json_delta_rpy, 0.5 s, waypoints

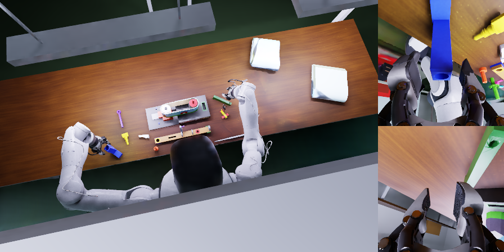R 553 -329 85, 42 19 -89, -80 53 -26, 34. L 337 481 126, -19 -18 -97, 70 -71 0, 52. Camera 63 16 1425, 23 -4 -97, -20 -98 -1

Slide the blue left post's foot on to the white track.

{"right": {"position": {"x": -51.7, "y": -5.6, "z": -18.7}, "rotation": {"roll": 6.1, "pitch": 14.4, "yaw": -0.8}}, "left": {"position": {"x": -1.4, "y": -0.7, "z": -0.2}, "rotation": {"roll": -0.2, "pitch": 0.1, "yaw": 0.0}, "grip": 0.44}}
